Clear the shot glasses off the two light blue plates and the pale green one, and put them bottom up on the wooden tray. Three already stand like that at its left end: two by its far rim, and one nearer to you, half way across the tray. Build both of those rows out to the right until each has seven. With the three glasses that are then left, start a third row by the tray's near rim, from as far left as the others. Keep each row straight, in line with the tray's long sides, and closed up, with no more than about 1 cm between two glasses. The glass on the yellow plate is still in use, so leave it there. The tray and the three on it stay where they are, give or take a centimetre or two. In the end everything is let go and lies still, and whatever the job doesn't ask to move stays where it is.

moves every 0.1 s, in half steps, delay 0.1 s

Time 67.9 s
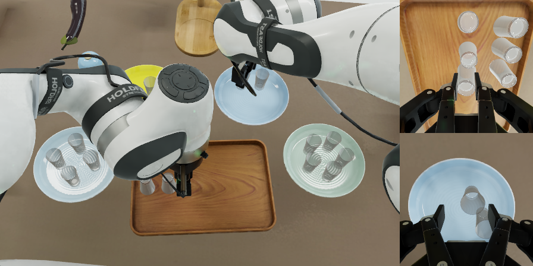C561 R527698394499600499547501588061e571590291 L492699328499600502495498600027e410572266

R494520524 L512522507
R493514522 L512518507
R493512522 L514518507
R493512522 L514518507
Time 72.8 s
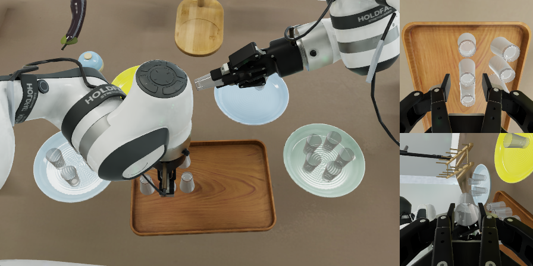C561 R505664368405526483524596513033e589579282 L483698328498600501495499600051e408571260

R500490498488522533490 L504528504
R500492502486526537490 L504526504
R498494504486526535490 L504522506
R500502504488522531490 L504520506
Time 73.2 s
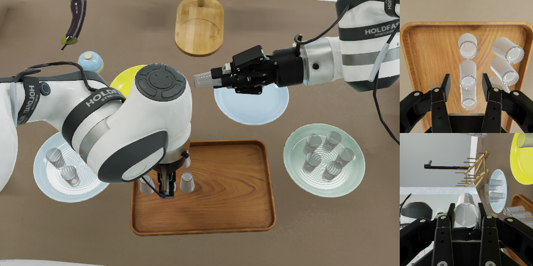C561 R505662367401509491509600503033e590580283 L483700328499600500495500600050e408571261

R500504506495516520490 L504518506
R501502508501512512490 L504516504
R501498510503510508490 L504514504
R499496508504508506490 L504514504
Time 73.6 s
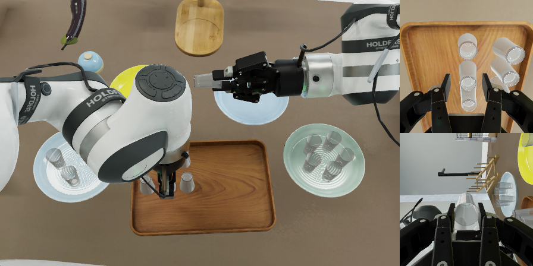C561 R505663366400502494503600498033e590580284 L484700328499600501495499600050e408571262

R499496508504508506490 L504514504
R499496508504508504490 L502510502
R500500506502506504490 L502506502
R502502502
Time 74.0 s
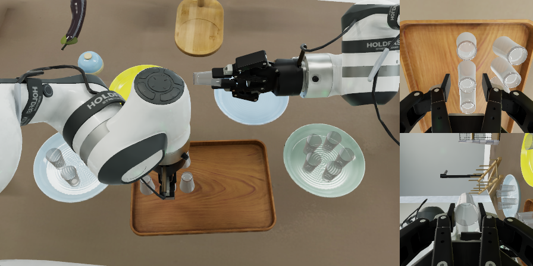C561 R505662367400500496500600499033e590580284 L484702328500600501496499600051e409571263

R502504502
L500496500
L500496500
L500496500
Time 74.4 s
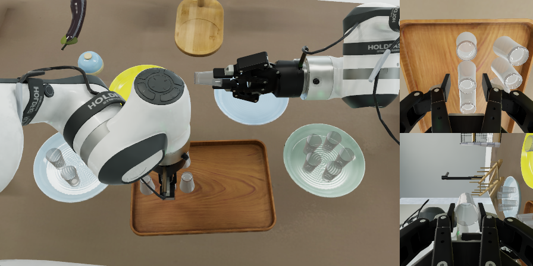C561 R505663367400500497500600500033e590580285 L484703328500600500496500600051e409571263

L500496500
L500496502
L500496502
L500496502
L500496502
L500496502
L500496500
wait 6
L486498499
L474498498
L460498499
L450498495
L447498491
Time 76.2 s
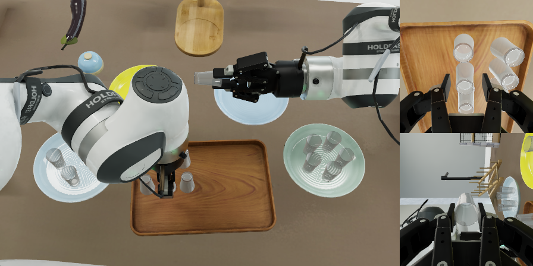C561 R505663367400500497500600500033e590580285 L482702330500600501497499600051e408571262

L453498489
L461498486
L467498486
L469498488
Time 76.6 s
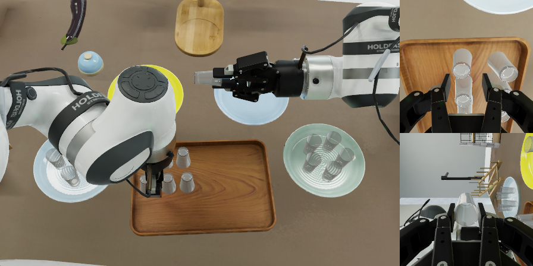C561 R505663368400500497500600500033e590580285 L477702329499600501497499600051e407571259

L471498488
L471498488
L477500487
L483500487
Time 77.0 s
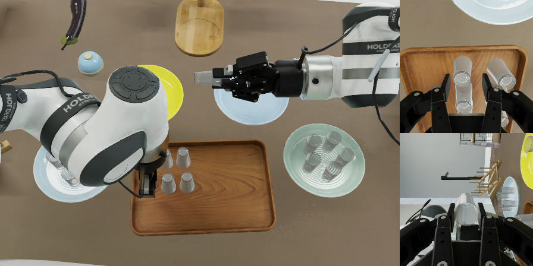C561 R505663367400500497500600500033e590580285 L474702329499600501497499600051e406571257

L489500489
L493500488498496496500
L493500488498496496500
L493500490
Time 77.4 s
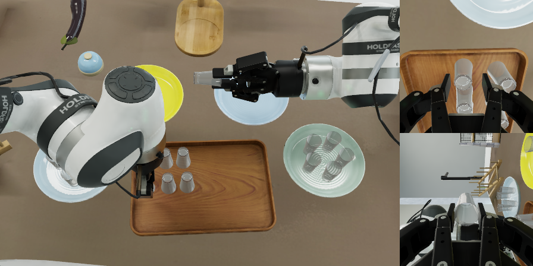C561 R505663367400500497500600500033e590580285 L473702329500600500496500600051e406571256

L496498494
L500498496
L504498498
L504500498
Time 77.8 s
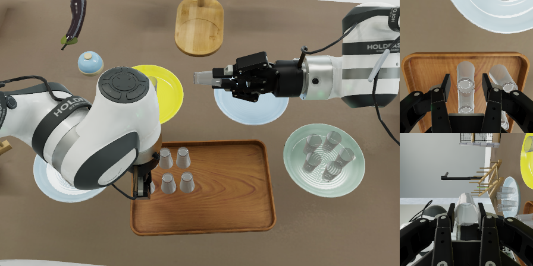C561 R505663367400500497500600500033e590580285 L472702328500600501496499600051e406570254

L504502500
hold
hold
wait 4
L502502500498500500460
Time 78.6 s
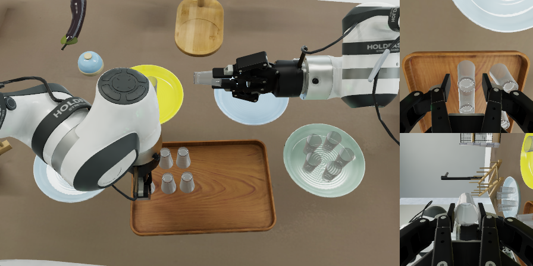C561 R505663367400500497500600500033e590580285 L472702328500600501496499600051e405570254

L502502500498500500460
L502502500498500500460
L502502500498500500468
L502502500498500500474
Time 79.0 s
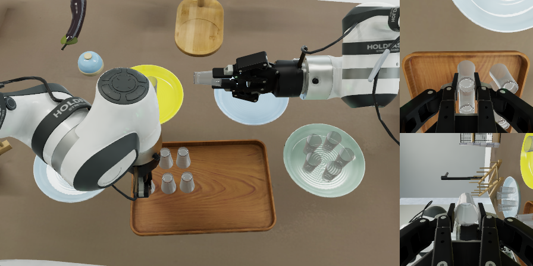C561 R505663367400500497500600500033e590580285 L472702328500600501496499600025e405570254

L502502500498500500474
L502502500498500500474
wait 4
L504494500
L506486500
L512482499
L518478501
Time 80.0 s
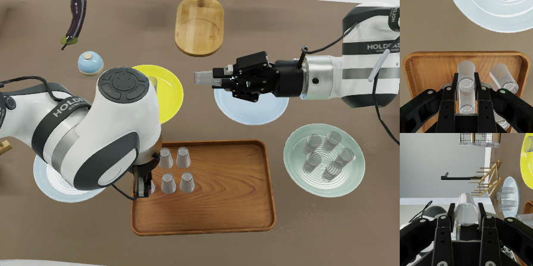C561 R505663368400500497500600500033e590580285 L472701328500600500495500600025e405570254

L518484503
L516490501
L510500501
L508508499
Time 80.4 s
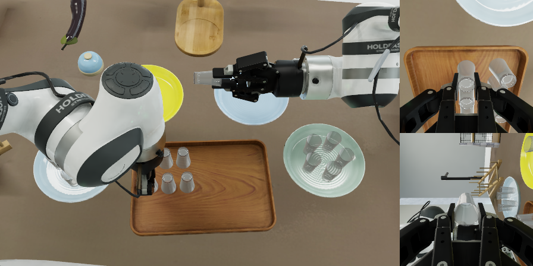C561 R505663368400500497500600500033e590580285 L474700328501600500496500600025e405570254

L506512500
L508512501
L508508503
L508504505
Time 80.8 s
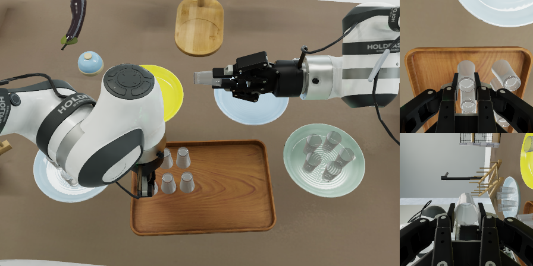C561 R505663368400500497500600500033e590580285 L474702327500600498496502600025e406571255

L508500507
L508500507
L506500506
L502500506
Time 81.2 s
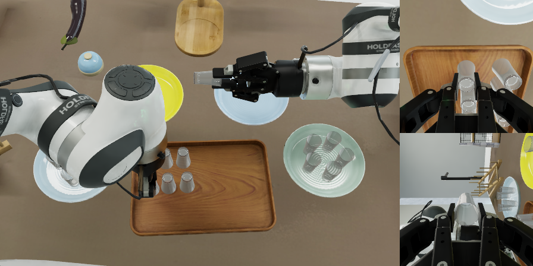C561 R505663368400500497500600500033e590580285 L475702327501600499496501600025e406571256

L498500506
L496500506
L496500506502500502526
L496500504502500502526
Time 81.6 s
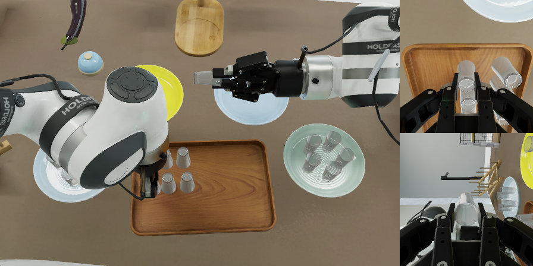C561 R505663368400500497500600500033e590580285 L475702328501600500496500600025e406571256

L498500502500500500526
L498498500500500500517
hold
hold
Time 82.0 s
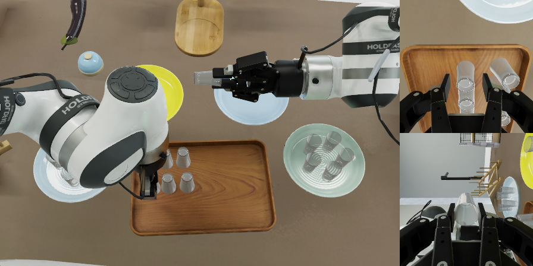C561 R505663368400500497500600500033e590580285 L475702328500600500495500600051e406571256

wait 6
L500488498
L500478498
L500458498499500492500
L498440496499500486500
L496424494500500472500
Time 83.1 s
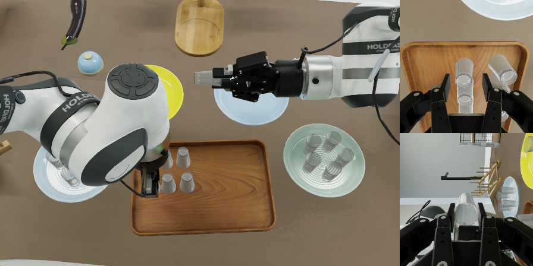C561 R505663368400500497500600500033e590580285 L477699329503600500495501600051e405571255

L495414490504502462500
L496412502505502456516
L495414514507500451516
L501418546507500449515
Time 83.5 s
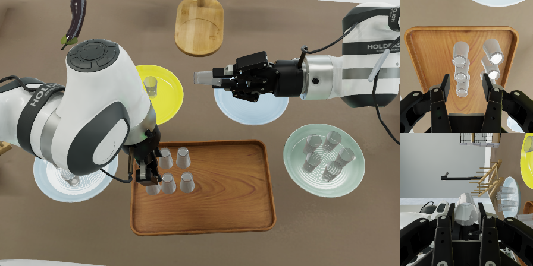C561 R505663368400500497500600500033e590580285 L479687332524597499496502600065e401570249

L507424574507500449500
L514428591505500450500
L522428601503500450500
L530438600503500452500
